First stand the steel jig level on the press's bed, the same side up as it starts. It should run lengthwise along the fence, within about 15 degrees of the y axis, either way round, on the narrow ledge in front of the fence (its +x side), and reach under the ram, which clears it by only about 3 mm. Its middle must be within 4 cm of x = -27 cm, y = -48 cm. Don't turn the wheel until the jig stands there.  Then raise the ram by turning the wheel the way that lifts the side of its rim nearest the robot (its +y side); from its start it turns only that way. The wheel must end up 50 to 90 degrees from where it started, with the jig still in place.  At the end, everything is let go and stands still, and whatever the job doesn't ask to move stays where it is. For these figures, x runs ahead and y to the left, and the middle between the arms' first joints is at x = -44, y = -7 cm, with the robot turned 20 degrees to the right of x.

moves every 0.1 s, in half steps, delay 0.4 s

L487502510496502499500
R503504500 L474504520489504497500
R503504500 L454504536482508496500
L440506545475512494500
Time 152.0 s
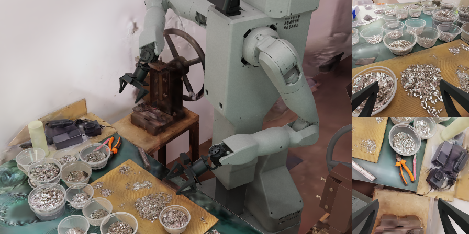C535 R447761666453584474420472553087e480698787 L496792556416539462458499591089e637779628

L425504552466514494500
L416504557459518493500
L413500560456522493500
L416498557453522493500
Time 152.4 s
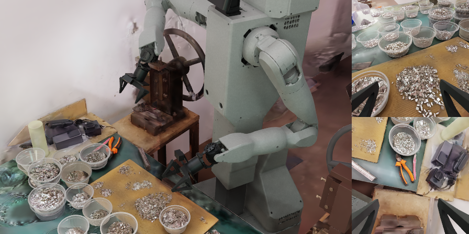C535 R447761666453584474420472553087e480698787 L490793561416538461461509592089e635780626

L419496552451524492500
L420496553448528492500
L423492550443532494500
L427490546441534494500
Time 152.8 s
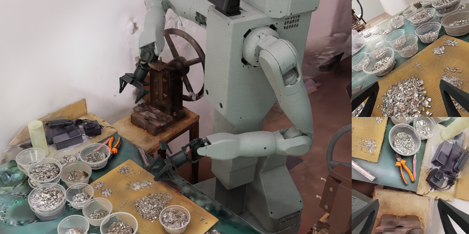C535 R447761666453584474420472553087e480698787 L472794576413531462476540588089e627784615

L432490545436538495500
L437486539435540497500
L462490515456526498500
L467488512450530501500
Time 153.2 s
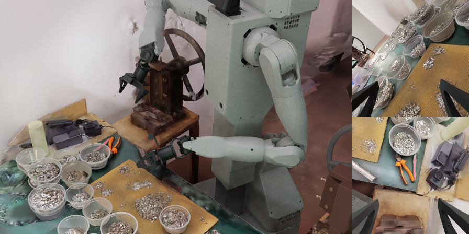C535 R447761666453584474420472553087e480698787 L459793588407523470493568573089e618785601

L470490527443538499500
L477498528452534497500
L480488503449534502500
L486490497462526504500
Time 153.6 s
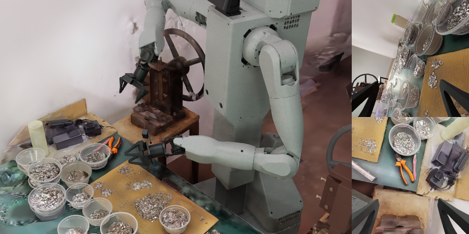C535 R447761666453584474420472553087e480698787 L449790597403516485508590543089e608784581

L491496514453536501500
L493500501463524500500
L501500513450538501500
L499494496463526502500
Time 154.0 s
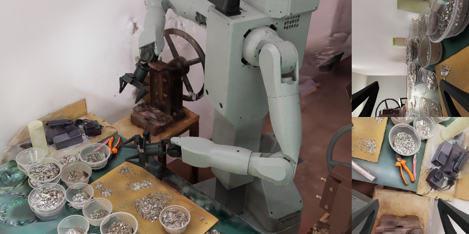C535 R447761666453584474420472553087e480698787 L445788605401514508514599503089e601778565

L506500503452538502500
L501498496463528502500
L514504506449544502500
L517502500441550505500
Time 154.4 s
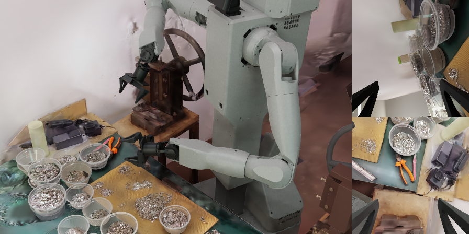C535 R447761666453584474420472553087e480698787 L445789609405518525510595472089e597772553

L517508497452542502500
L517502486452542505500
L527508499445552507500
L525514500455542502500
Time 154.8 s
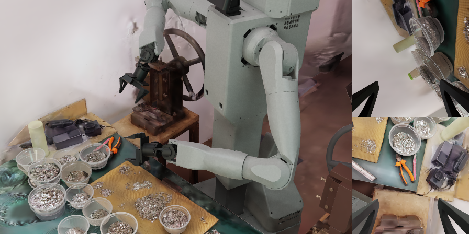C535 R447761666453584474420472553087e480698787 L449791614415528545495580441089e592764542

L520508489455542505500
L528512497448552507500
L525514497458542502500
L520506492462538504500
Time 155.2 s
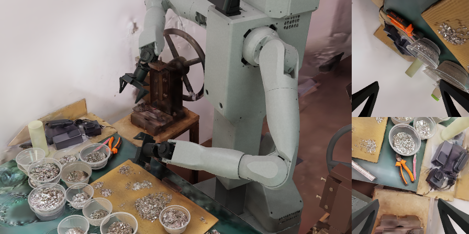C535 R447761666453584474420472553087e480698787 L454794614431543558471557423089e587754532

L514504492472530505500
L531520497460544502500
L534524497455550502500
L538528496446556502500e425422470
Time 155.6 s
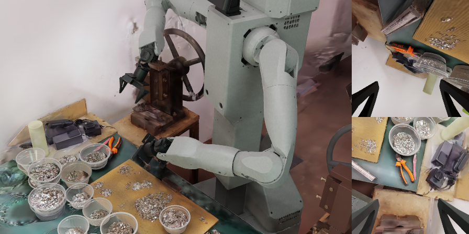C535 R447761666453584474420472553087e480698787 L459796615447558562445532423089e580747527

L521510496459546504500e422420472
L517508497463544505500e421420477
L516510493467538504500e428424481
L513508493472532503500e436432487
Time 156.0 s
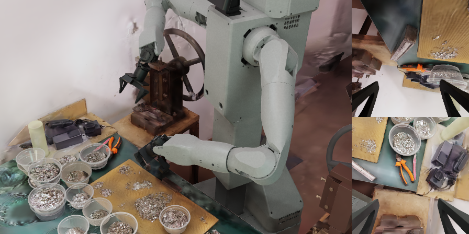C535 R447761666453584474420472553087e480698787 L467803616464573558426515435089e575740524

L503500492480520503500e458452491
L492490494491508503500e479474496
L490490496
hold
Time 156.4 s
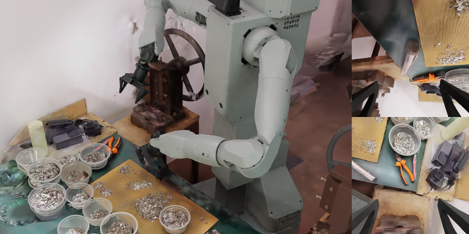C535 R447761666453584474420472553087e480698787 L472806617475582551413504450089e565731521

L501504496
L501504496
L503502497
hold
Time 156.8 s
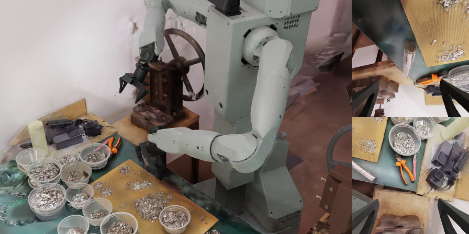C535 R447761666453584474420472553087e480698787 L471804616476584548410499456089e560726520

hold
L497518506500502500460
L494534514500504500460
L491554523500504500472
L491562534500506500493e459516526
L494556525e463510522
L494544514500504500500
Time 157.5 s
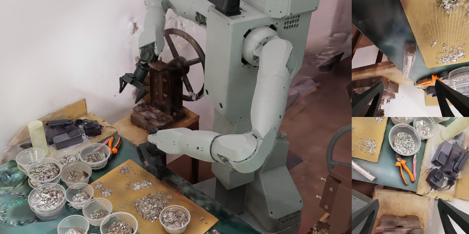C535 R447761666453584474420472553087e480698787 L471806616476585548410500456065e559726521

L486520503
L490520498
L497514500
L497510503
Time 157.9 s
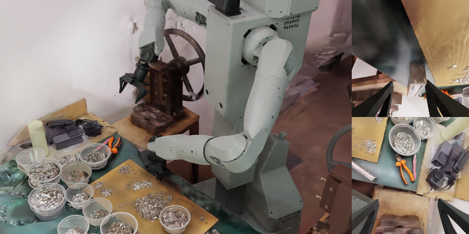C535 R447761666453584474420472553087e480698787 L471819621480585549409501459047e554730525

L499504504
L497502503
hold
hold
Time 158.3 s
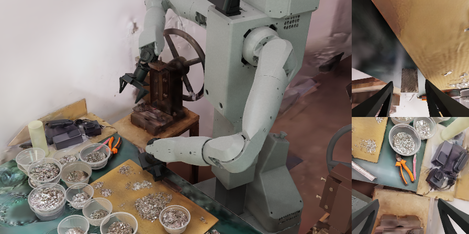C535 R447761666453584474420472553087e480698787 L469822620479585549409501459047e553731526

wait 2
L499500501499502501460
L499500501500502500460
L499498501500502500467
L497498500500500500480
L497498500500500500479
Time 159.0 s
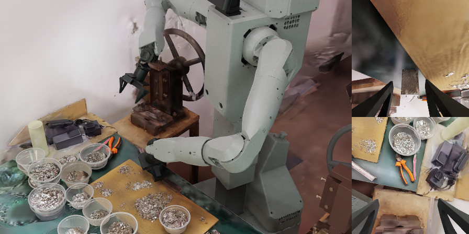C535 R447761666453584474420472553087e480698787 L469822621478585549409500459040e553731526

L500500500500500500479
L499492499
L500482500500498500490
L499466501500494500490
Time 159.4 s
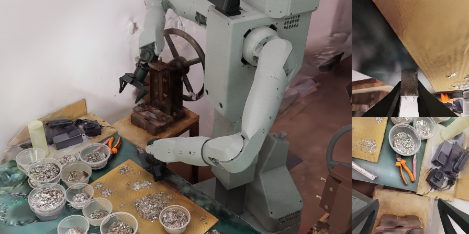C535 R447761666453584474420472553087e480698787 L470822621479585549408501460021e553731526

L500450503500490500490
L496434507503488503490
L490420515506486506490
L490428518506488506490
L494444520506492503490
L500468514504496501490
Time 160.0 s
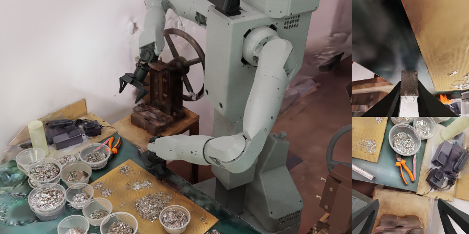C535 R447761666453584474420472553087e480698787 L472818620478587545411502454021e555730525

L497480508
L491482508e494490497
L489480506e494488497
L487478507504500504490
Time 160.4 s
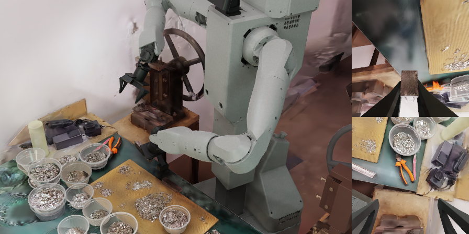C535 R447761666453584474420472553087e480698787 L472810622475586544415501448021e557729523

L486476508506500506490
L490482507
L497492503
hold
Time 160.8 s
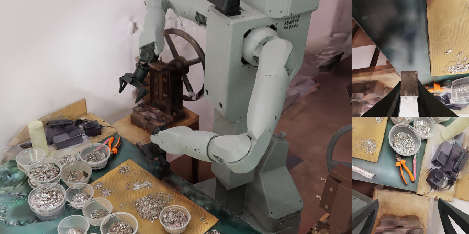C535 R447761666453584474420472553087e480698787 L472811621475587543415501448021e557729523

hold
hold
hold
hold
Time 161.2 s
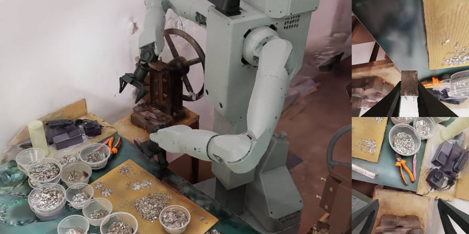C535 R447761666453584474420472553087e480698787 L471808622473585545415501448021e557729523

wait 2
L508496517500498500490
L517492534500494500490
L533486565501490499490
L547482594501488499490
L563482621503488497490
L571482638503488497490e491578559
L574486644503486497490e487584572
L572486645504488499490
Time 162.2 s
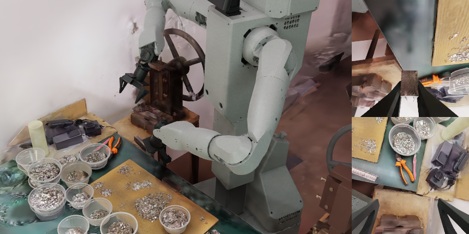C535 R447761666453584474420472553087e480698787 L474805630468585541420498440021e557734526

L561488631504490499490
L554492615503492500490
L546498592501496499490e464530558
L537498575503498500490e453506541
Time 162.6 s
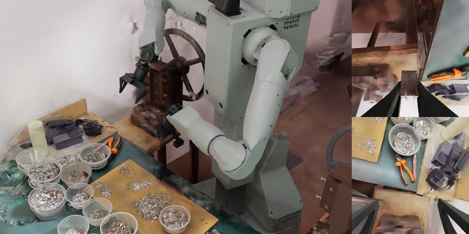C535 R447761666453584474420472553087e480698787 L486802654464585537428500431021e556748538

L515490547
L491484528499496507490
L496492516e482496510
L504500510e486492503
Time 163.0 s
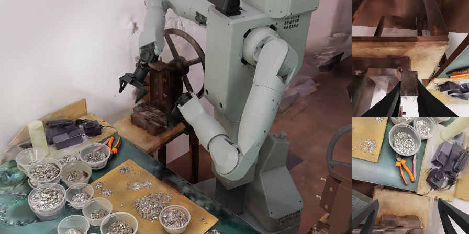C535 R447761666453584474420472553087e480698787 L497803672466586537431504428021e554759550

L504500504
L496496501
L496496501
hold
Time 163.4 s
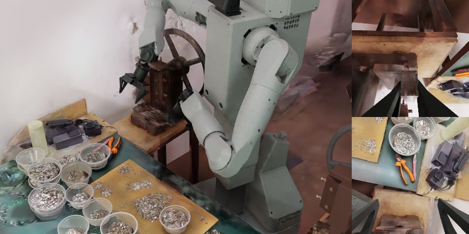C535 R447761666453584474420472553087e480698787 L495801675462585536433502426021e550758552

L503500503
hold
hold
hold
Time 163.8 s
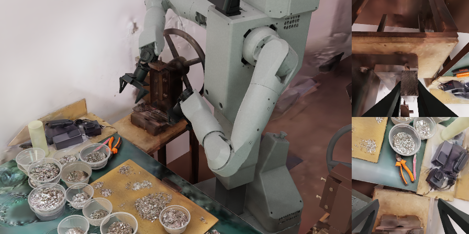C535 R447761666453584474420472553087e480698787 L495801675462585536433501426021e548758552

L498504510
L494510517500498500490
L491516528
L491520534503496500490e477504525
L490516530e476498521
L486510520
L477502520
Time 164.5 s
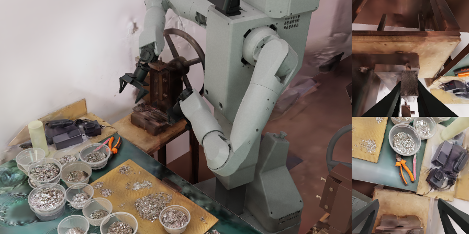C535 R447761666453584474420472553087e480698787 L494802678461585536433501426021e547759555

L474502522
L470500527
L470500527
L469500528
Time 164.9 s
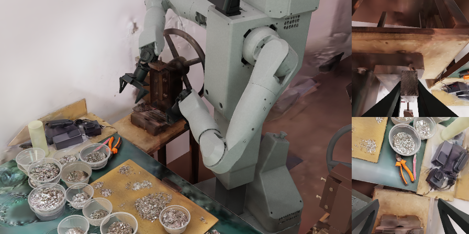C535 R447761666453584474420472553087e480698787 L492805682461585536434501425021e544759559

L469500528
L473500524e467488521
L477500520e469484517
L484500513
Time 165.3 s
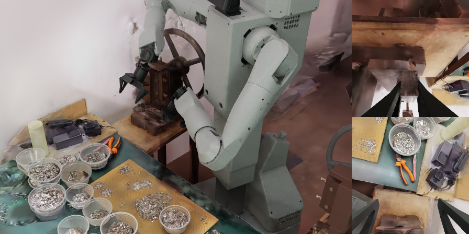C535 R447761666453584474420472553087e480698787 L487805687460585536434501425021e540760563

L489500508
L494502503
hold
hold
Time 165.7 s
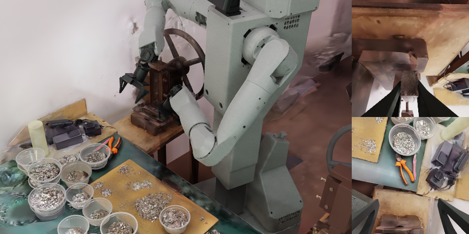C535 R447761666453584474420472553087e480698787 L482805691460585536434501425021e536758567

hold
L497500500500500500523
L499500501500500500523
L500500500500500500521
L504510493
L506512494
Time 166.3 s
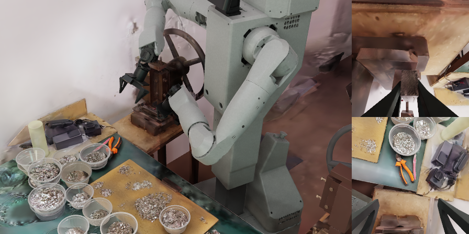C535 R447761666453584474420472553087e480698787 L481805692460584536434501425022e534758568

L504510493
L503508494
L511496489
L519482485
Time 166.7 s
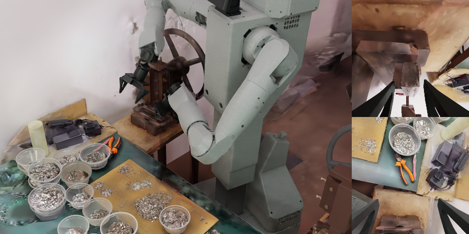C535 R447761666453584474420472553087e480698787 L480803693459584537434501425042e534758568

L530466473
L536456468500500497500
L540460475506496480519e502484470
L545470489510494465519e495482480
L544478502510490451511
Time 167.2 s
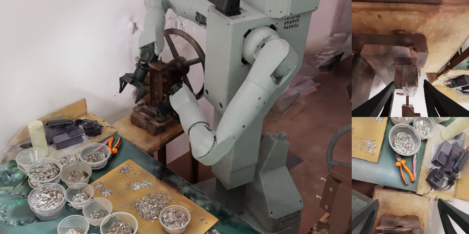C535 R447761666453584474420472553087e480698787 L483801690460584537434501425042e535757566

L544480510512488444500
L552484519518488438500e483488503
L556492520516488437500e482484498
L549490516515488438500
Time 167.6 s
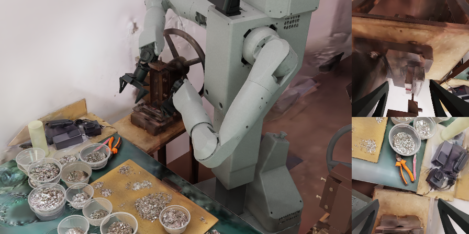C535 R447761666453584474420472553087e480698787 L493794687479589540440520423060e536755561

L538484516515488441500
L547486516515488438500
L551488517513488436500
L548494523513486436500
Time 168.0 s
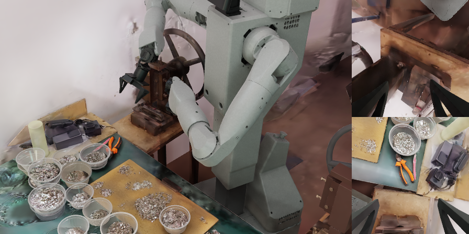C535 R447761666453584474420472553087e480698787 L506792690517585550463553423060e535754562

L546498527515488438500
L543504541516488437500
L542504554516488437500
L540506564516488437500e542560560
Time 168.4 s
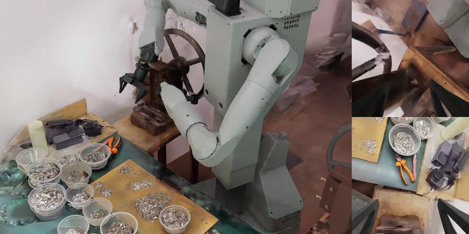C535 R447761666453584474420472553087e480698787 L514788694543568560493569428060e535755563

L540504567518488435500e555568567
L543506570516488434500e563570573
L543510570515490438500
L545506565512494458500
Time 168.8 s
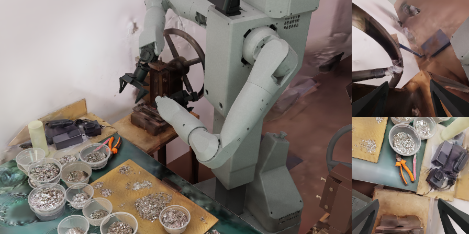C535 R447761666453584474420472553087e480698787 L522788702562534571535570437060e541763569

L545500563507496473500e555546561
L536494551504498490500e550538551
L529492544
L528498531
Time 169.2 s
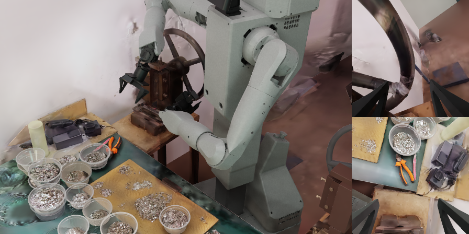C535 R447761666453584474420472553087e480698787 L530789715563500578565555447060e551773580

L518498521
L506496511e515510516
L500496506e514508511
L501496504
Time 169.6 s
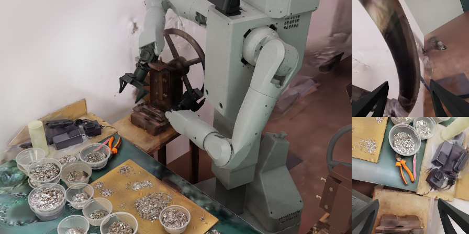C535 R447761666453584474420472553087e480698787 L536789722562496578568553449060e557778587

L506500503
L504500501
hold
hold
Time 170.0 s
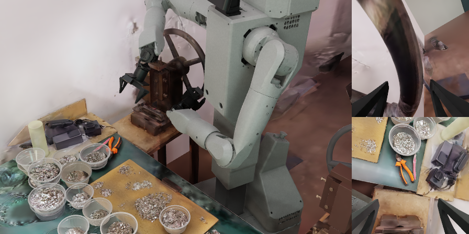C535 R447761666453584474420472553087e480698787 L536788723562496579568553449060e559780589

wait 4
L500500500499500499462
L500500500500500500462
L500498500500500500475
L501500499500502500494
